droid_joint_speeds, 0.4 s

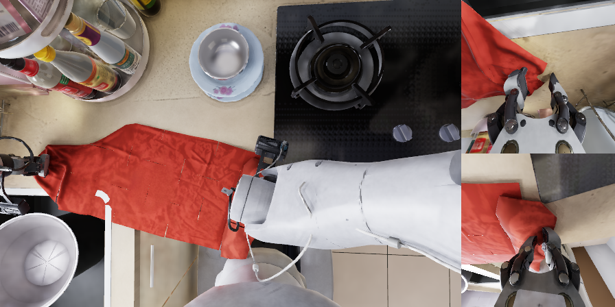R joints 36 -98 -45 -114 140 33 -22, 220 4 14, -1 0 -100, -25 -97 1, 8. L joints 116 17 -76 -81 169 16 42, 280 629 14, 2 6 -100, 9 99 6, 40. Camera 298 7 700, 2 12 -99, 1 -99 -12

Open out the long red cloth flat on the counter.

[0.00, 0.00, 0.00, 0.00, 0.00, 0.00, 0.00, 1.00, -0.02, 0.01, 0.01, -0.01, -0.01, -0.01, 0.00, 0.71]
